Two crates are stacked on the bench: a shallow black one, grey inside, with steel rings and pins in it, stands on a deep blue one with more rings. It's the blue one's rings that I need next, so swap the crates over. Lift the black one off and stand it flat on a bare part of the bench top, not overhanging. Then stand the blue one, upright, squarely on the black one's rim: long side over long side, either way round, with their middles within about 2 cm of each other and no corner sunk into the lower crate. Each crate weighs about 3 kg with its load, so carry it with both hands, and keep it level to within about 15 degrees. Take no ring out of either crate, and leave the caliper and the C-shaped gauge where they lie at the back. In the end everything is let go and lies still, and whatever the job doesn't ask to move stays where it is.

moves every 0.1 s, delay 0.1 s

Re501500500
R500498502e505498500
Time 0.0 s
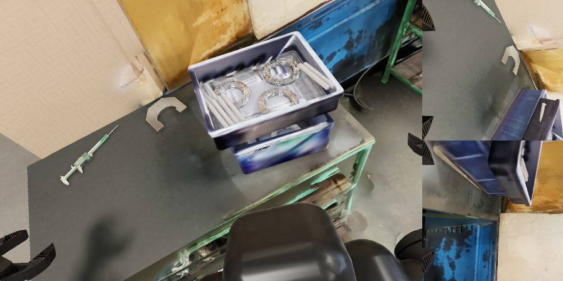C555 R593682362447527581584498555094e586709254 L362651296530558576593500464095e391648191

R499496504501498499500e510496501
R499495506501497498500e515494501
R499494508501496498500e520492502
R497492510500496498500e524489502
R497491512500496499500e527486503
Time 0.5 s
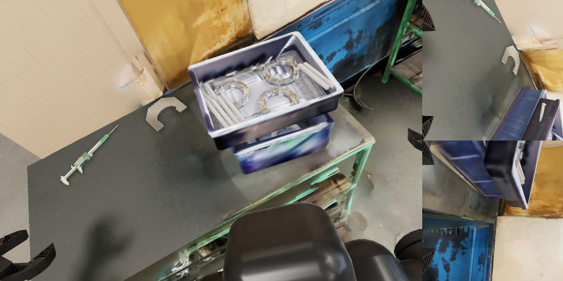C555 R593679365444526579581496558094e593706254 L362651296530558576593500464095e391648191

R496490512500495499500e529483503
R495489513500494498500e531480504
R494488514500494498500e533476505
R493487515499495499500e534473506
R492487516498495499500e533469508
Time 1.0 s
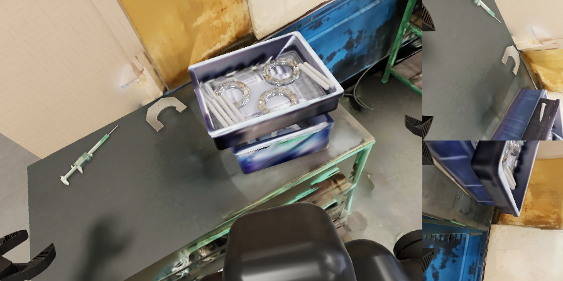C555 R590673372438526574576494565094e607698256 L362651296530558576593500464095e391648191

R490487516497495500500e533466510
R489487517496496500500e531462511
R488487518496497500500e529459514
R487486519495497501500e526456516
R487488520493498501500e523453518
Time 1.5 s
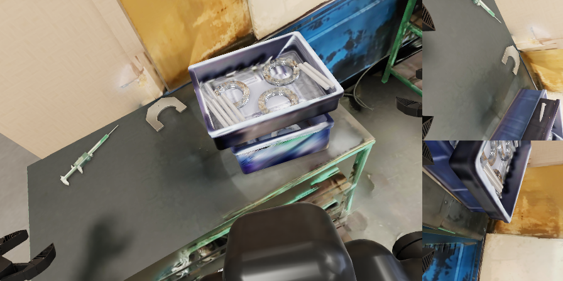C555 R583664381432529567570499572094e624677263 L362651296530558576593500464095e391648191

R486488521493500501500e519451520
R485488522493501501500e515451521
R484490523492502501500e510450524
R484491524491504500500e505450526
R483493525490505500500e500450527
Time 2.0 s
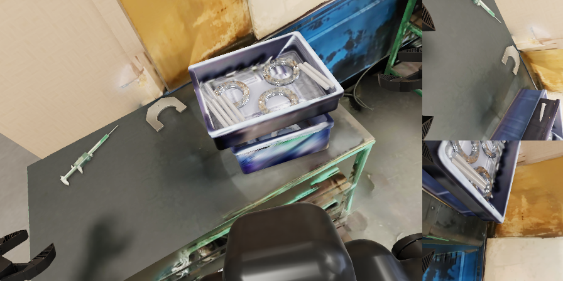C555 R575657392431535564570509571094e633654272 L362651296530558576593500464095e391648191

R482493525491505500500e496451528
R482496526491506499500e491454528
R481496526491507499500e487456529
R481496524491508498500e483458528
R483498523491508497500e480461526
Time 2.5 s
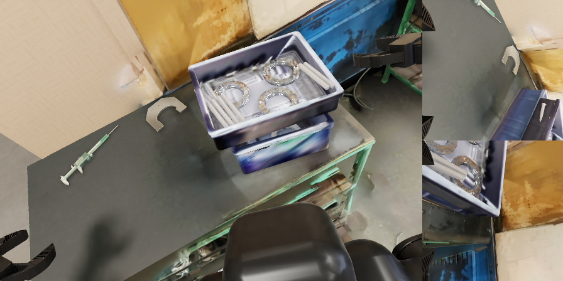C555 R564653406439547564578522558094e628627288 L362651296530558576593500464095e391648191

R480500522492508498500e477465526
R481502521493509497500e476469524
R482504519493508497500e474473523
R481503517493507497500e474476522
R482504515494507497500e474480520
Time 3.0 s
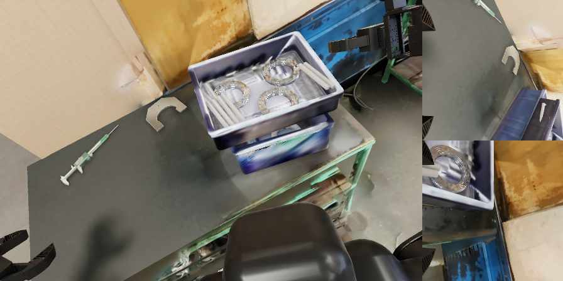C555 R553652416451558565587526542094e616610301 L362651296530558576593500464095e391648191

R482504512495507497500e475483517
R485505510495506497500e477485514
R486505508496505497500e479488513
R489504507497505497500e482491510
R490504505497504498500e486493508
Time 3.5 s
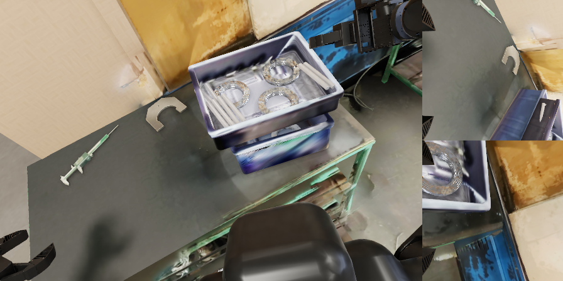C555 R545654422461566564592525530094e605602309 L362651296530558576593500464095e391648191

R493502504498502499500e490496506
R497501503e494498503
Re498499501
hold
hold
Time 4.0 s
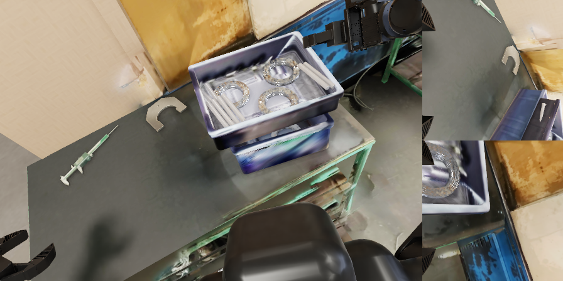C555 R542654423463568564593525527094e601600311 L362651296530558576593500464095e391648191

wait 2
L501499502e499500501
L502498507501501500500e498500503
L505495514503502500500e496500505
L507493521505502500500e494500508
L510491527506502499500e491500511
L514489533507503499500e489499514
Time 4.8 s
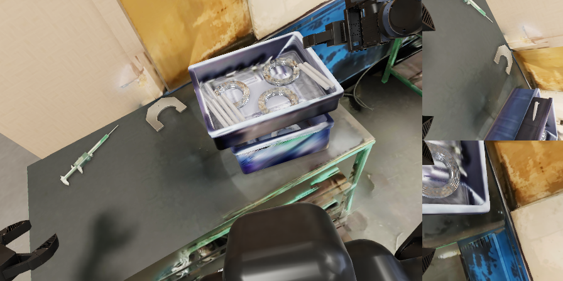C555 R542655423463568564593525527094e601600311 L364648303531554578593501462095e388647193

L517486537507503499500e488498517
L520483540508503498500e486497519
L524480543509504497500e486496521
L527478545509503495500e485496524
L530476546509502494500e485495526
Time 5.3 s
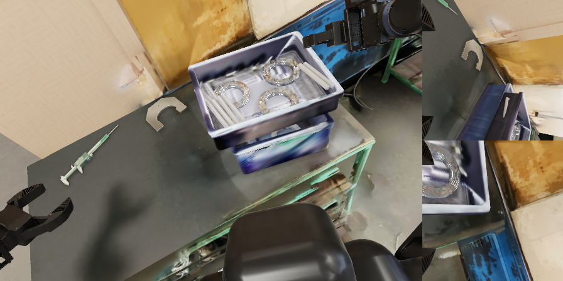C555 R542655423463568564593525527094e601600311 L375639324537540584591504458095e382646203

L533475546508502494500e486494528
L536474545507502493500e486493530
L538473544506501492500e488492532
L539475542505500491500e489491532
L541476540503500490500e491489533
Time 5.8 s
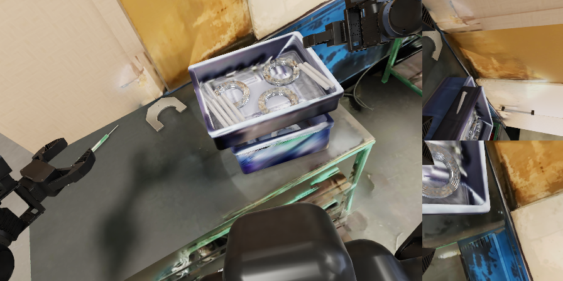C555 R542655423463568564593525527094e601600311 L393626348543523587590497457095e375642218

L541480537501499489500e492488534
L541483535499498490500e494488535
L542488532496498490500e496486535
L542490528494497491500e498485535
L540497525492496492500e500484534
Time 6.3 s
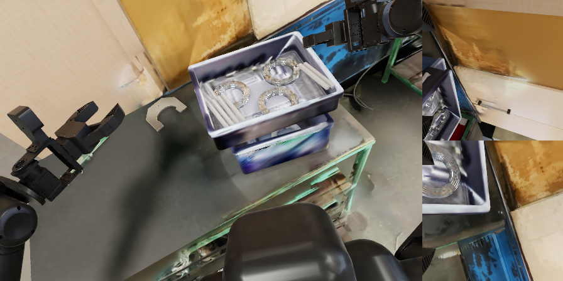C555 R542655423463568564593525527094e601600311 L414617366542517589590478461095e372636236

L540502522490496493500e502484534
L539509518487496494500e504484533
L538512514486496495500e506483532
L535516510486496497500e508483530
L533520506485496499500e509484528
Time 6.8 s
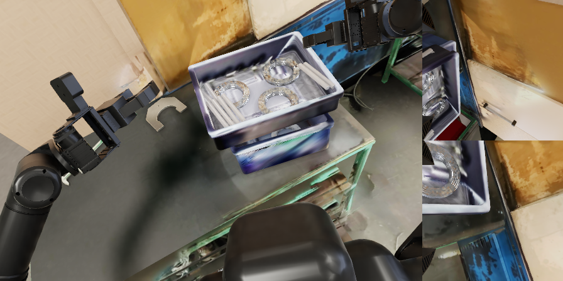C555 R542655423463568564593525527094e601600311 L434620376537532587589460476095e374627253

L530522502484496501500e510484527
L528523498484496502500e511485525
L524523495485496503500e511486522
L521523492485496504500e511486520
L518521490486497505500e511487518
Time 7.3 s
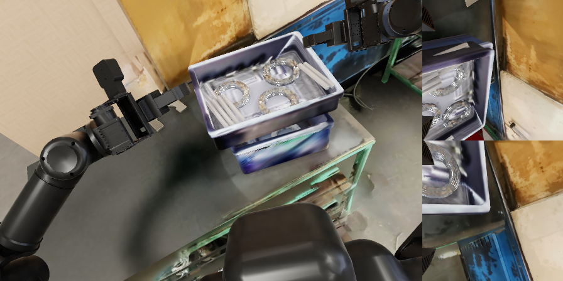C555 R542655423463568564593525527094e601600311 L448633375529557577591458496095e379620266

L515519489488498505500e510489515
L512517489489498505500e509491513
L509514490491498505500e508492511
L507510492493498504500e507493508
L504507494495499502500e505495505
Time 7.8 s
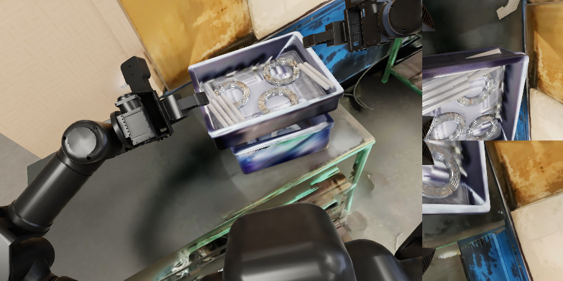C555 R542655423463568564593525527094e601600311 L455642370521573565594466508095e383615273

L503504496497500501500e503497503
Le501499502
hold
hold
hold
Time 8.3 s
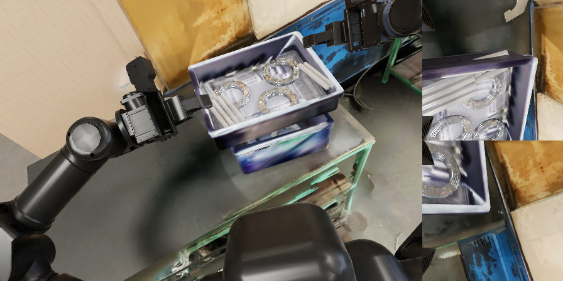C555 R542655423463568564593525527094e601601311 L456644368519577561595469510095e385614274

hold
R499502501500501500460 L501502504500498502460
R498504502500501500460 L502504508501497504460
R497507503500500500460 L502507510501496506460
R497508504500500500471 L501509510501496507470
R497508505501500500486 L503510511501496508486
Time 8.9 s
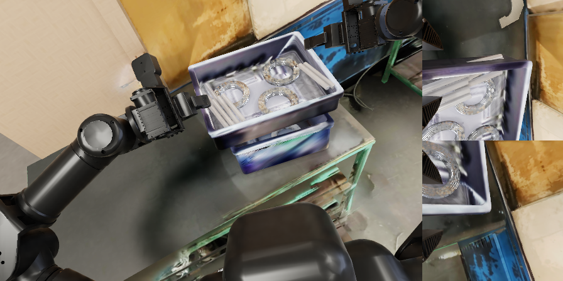C555 R542656423464568564593525526058e600601312 L456645371512577563595474514058e387612277

R497508505501500500493 L503510511501496507494
R497509504 L502511509501496506500e509501514
R497508504 L499511508501495506500e508502512
R497507504 L502510506501497506500
R497507504 L502509506501497505500
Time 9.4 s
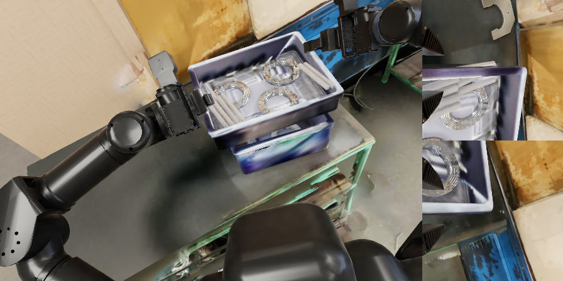C555 R540661426464568564593525526044e599603314 L456649377497576565597485522045e392611284

R497506503 L501509505501497505500
R498504503 L501508504500498504500
R498503503 L501507503
R498504503 L499506504e503494500
R498504503 L499507503500499501500e503493499
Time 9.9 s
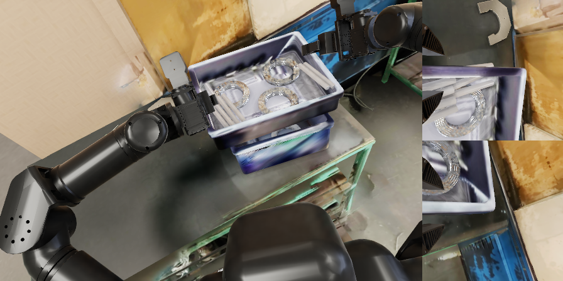C555 R539664427464568564593525526044e598604315 L457652379489575566596492525045e395611287

R498503502 L498504503
R498502502 L499504502
R498502502 L499503502501500501500
R498502502 L500504502
R498502502 L501506502
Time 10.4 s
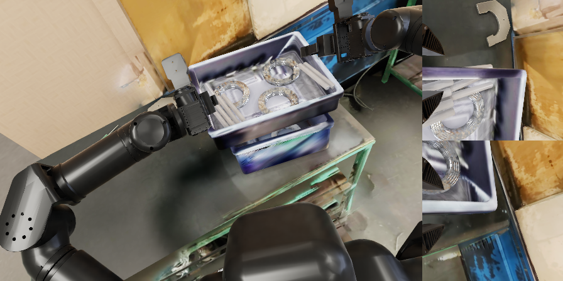C555 R539667428464568564593525526044e597605316 L457655381488574566596493526045e396609288

R499501502 L500505501500499501500
R499501502 L499504501e503494500
R498501502 L500505501e503494499
R498502502 L499503501
R498502502 L500504501
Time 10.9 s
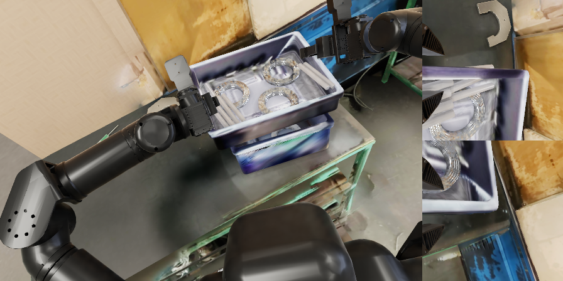C555 R538668428464568564593525526044e597605317 L457657382486574566596494527045e397608288

R498502502 L500504502
R498502502 L500505502
R498502502 L500505501
R499500502 L500503501
R499498501
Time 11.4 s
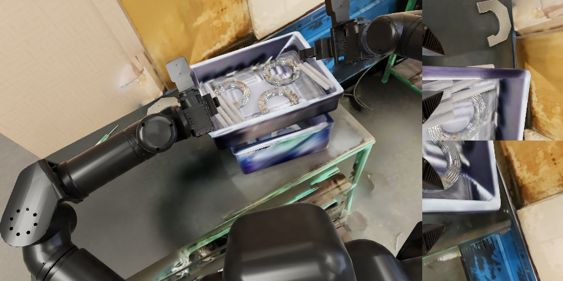C555 R538670429464568564593525526044e596606318 L457658382486574566596494527045e398609288

R499498501
R499498501
R499498501
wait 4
R500500500500500500460 L500500500500500500460
R500500500500500500460 L500500500500500500460
R500500500500500500467 L500500500500500500466
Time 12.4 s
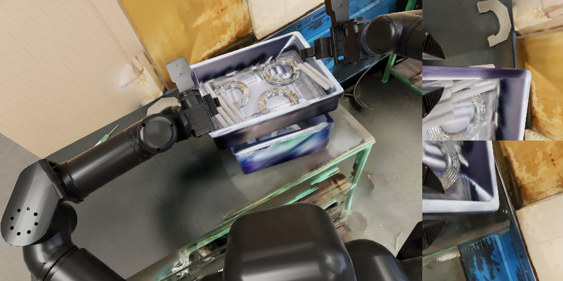C555 R537670429464568564593525526033e596606318 L457659383486574566596494527034e398609289

R498500499500500501480 L501499500500501499482
R498500499500500501480 L501499499500501499482
R498500499500500501480 L501499500500501499482
R498497499 L501497500
R498495499 L501495500
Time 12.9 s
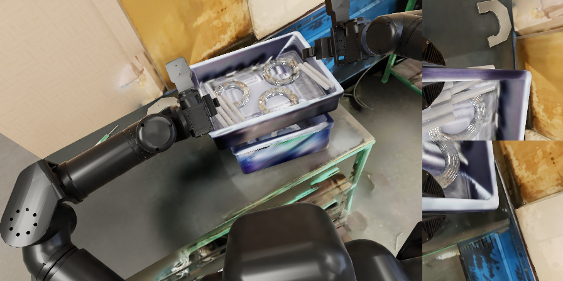C555 R538670429465567565593524526021e596606318 L456659382486574566596494527018e397609288

R497490499 L500491499
R496485498 L499487498
R491477497501500500490 L494481497501499498490
R486469497502500500490 L489476496502499497490
R485468499503499500490 L488476498504499497490
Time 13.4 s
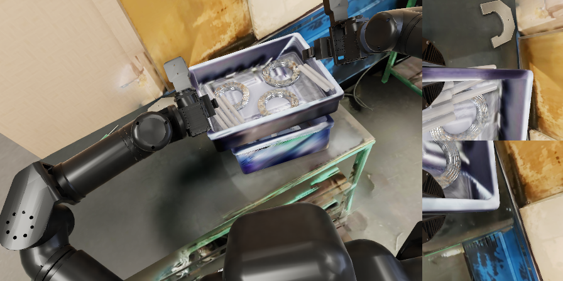C555 R538670427466570563594523525020e595605317 L456658381487576564596494526018e397608287

R487469502504500501490 L490476500505499498490
R489472503504501502490 L493478501504499498490
R490473502504500502490 L494478501504499498490
R490473503504500502490 L494479501504499498490
R490474503504500502490 L494479502504499498490
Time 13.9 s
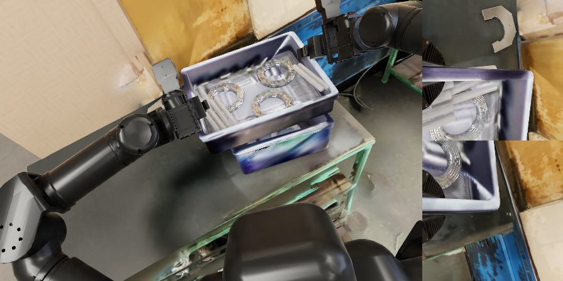C555 R534665424468571562594520526020e594602317 L451656378489577563596492526018e393609283

R491475503504501502490 L495480502504499498490
R493477504504501502490 L497481502504499498490
R492477505504500502490 L497481502505500498490
R492476505504500502490 L497480503505500498490
R493476504504501502490 L497480503504499498490
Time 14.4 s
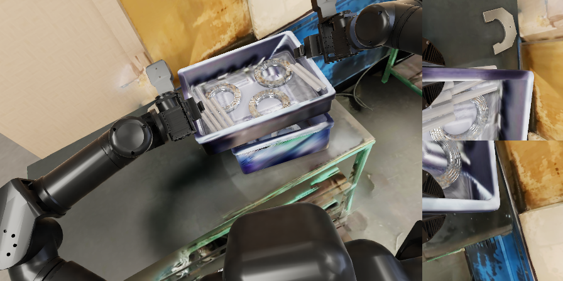C555 R531663423469572562595518526020e592600316 L449655377490577563596491526018e391609281

R493476504503501502490 L497480503504499498490
R492477504503500502490 L496480503504499498490
R492476505504500503490 L497480503505499498490
R493476505504500503490 L498480503505500498490
R493477505504501502490 L497480503505500498490
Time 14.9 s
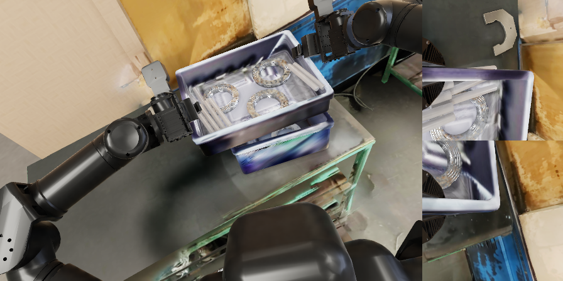C555 R530661422470572562595517526020e591599316 L447655376491577563596489526018e390610279

R493477504504501502490 L497480503504499499490
R493477504504501503490 L497480503504499499490
R493477505504500503490 L497480503505499498490
R492476505504500503490 L497480503505499498490
R493476505504501502490 L497480503505499498490
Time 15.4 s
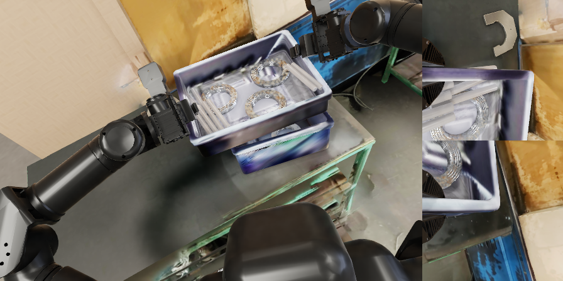C555 R528660422470572562595516526020e591598316 L446654375492577563596489526018e388610278

R494477505504501502490 L498480504504499498490
R495479505504500503490 L499481504504500499490
R496480505504500503490 L500482505504500499490
R496480506503500503490 L500482505505499499490
R495480506503501503490 L499482505505499499490
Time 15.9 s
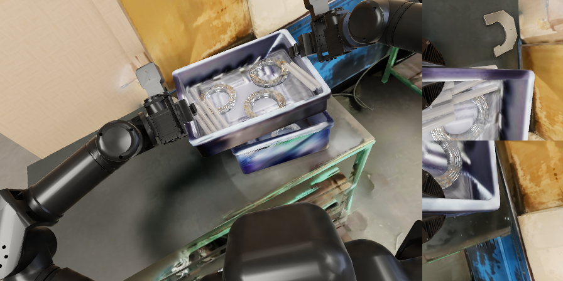C555 R528659421471572562595516526020e590598316 L445654375492577563596488526018e388610277

R495480506504501503490 L499482505504499499490
R496486504503500503490 L500486504503499499490
R498492501 L501492502
R498497500 L501496501
R498497500 L501497501
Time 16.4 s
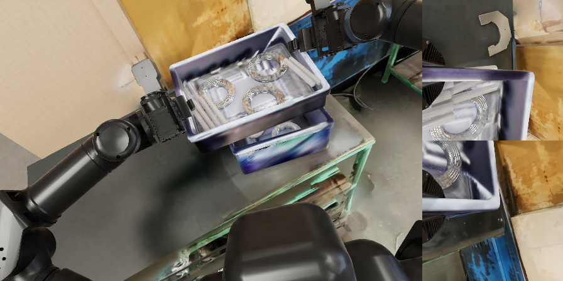C555 R527655423470570565595517526020e591597315 L445650376492575566595487527018e388610277

R498498500 L501498500
R498498500
R498499500
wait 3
R493500497 L496500496
R488500494 L491500493
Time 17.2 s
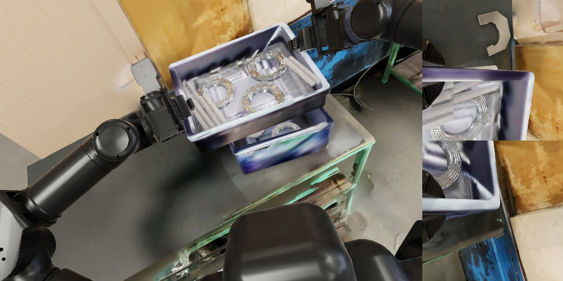C555 R527654423469570565595517526020e590597315 L445649376492575566595486527018e387610276

R485500492 L488500491
R485500492500499499490 L489501491500499500490
R485501493 L489501490
R486501493500498499490 L489502490
R489502494 L493502493
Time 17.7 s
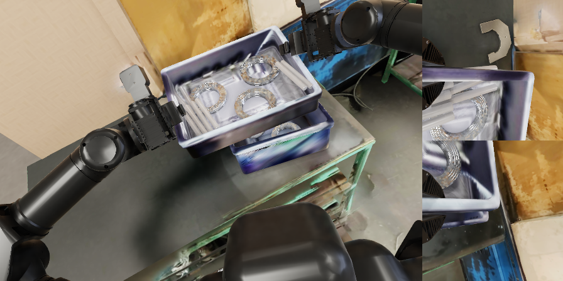C555 R520653420468569565595518527020e589596315 L439649371491574566595486528019e384612271

R490502494 L493502493
R487502493 L490502491499500500490
R485502492 L489502490
R486503492500499499490 L490503490499499500490
R486503492499498499490 L490503490
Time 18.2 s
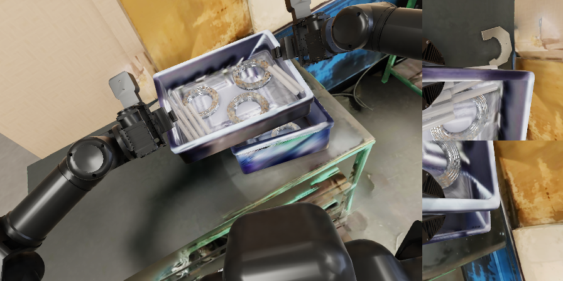C555 R515653417468569564594518528020e588595315 L434648368491574566595486529019e381614267

R486502492 L489503490
R486502492 L489503490
R486503492 L490504490500500500490
R486503492500499499490 L490504491
R487504492 L490503490499500500490e496501488
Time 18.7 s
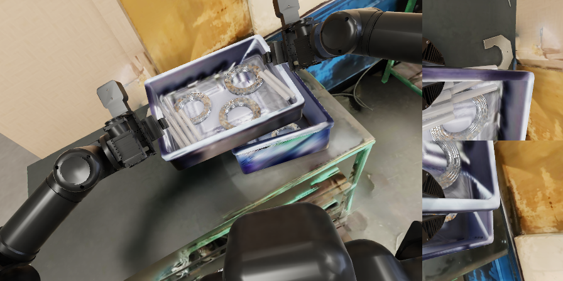C555 R508653414467570563594518529020e585594316 L427648363490574566594485531019e378617260

R487504492500498500490 L491503490e497500488
R486503492 L490503490499499500490
R486503493 L490504490
R485504492e496505506 L489505490
R486504492499499499490e497506506 L490505490
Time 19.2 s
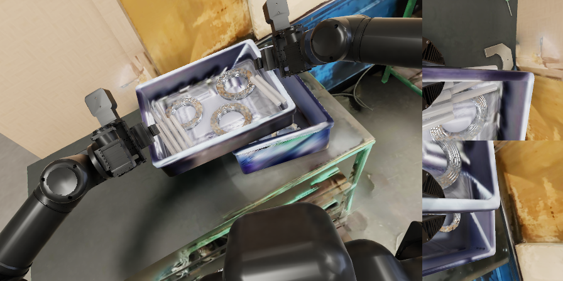C555 R501653410466570563593518531020e583593316 L422648359489574566594485532019e376619254

R486504492 L491504490499500501490
R487503493500498499490 L491504490
R486503493 L491504490499500500490
R486504492 L491504489
R486504492 L491504489
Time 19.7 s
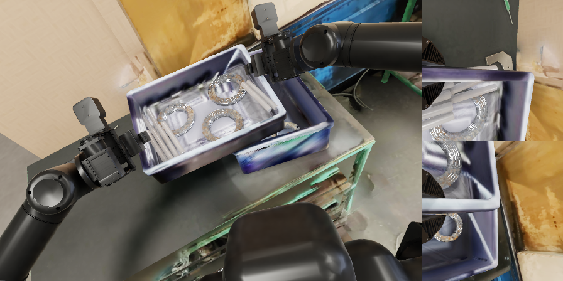C555 R495653407465570562593518532020e581594318 L415648354488574566593486534019e374623249

R486504493499498499490e496506506 L491504490499500500490
R487503493e497507506 L492504490
R487503493 L492503490
R487503493 L492503490499500500490
R487503493 L492503490
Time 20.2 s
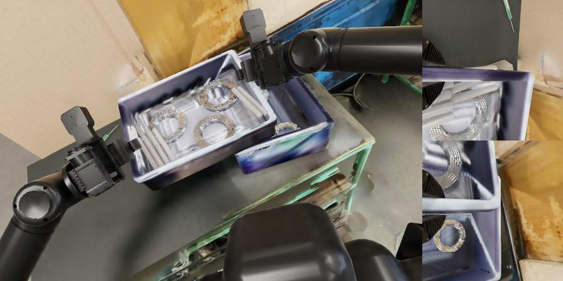C555 R488654403464570561592518534020e578595319 L409649350487574566593486535019e373628244

R487503493500499499490 L492503490
R486503493e496507506 L492503489499500500490
R487502493500498499490e497508507 L492502490
R487503493 L492502490
R487502493 L492503490499500500490
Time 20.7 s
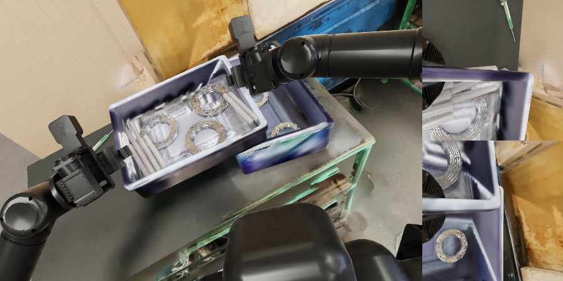C555 R482654400464571561592518535020e575597321 L404649346485574565592486536019e372631240

R486503493 L491503490
R488503494 L493503491
R488503494500499500490e496508506 L493503491499500499490
R488503493e497509507 L493503490
R487503493500498500490 L492503490
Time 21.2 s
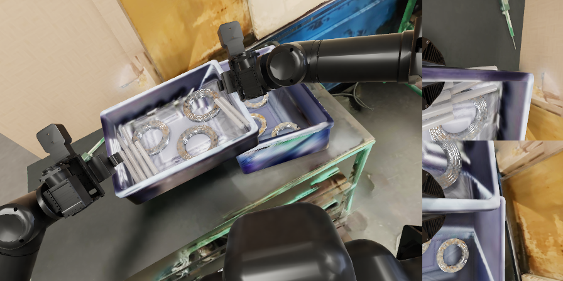C555 R475654397463571560592518536020e572597322 L398649341485574565591486538019e372635236

R486502493 L491503491
R486503494 L491503491499500500490
R487503493 L492503490
R487503493500499499490e494509507 L493503490
R488503494e495511508 L493503491498500499490
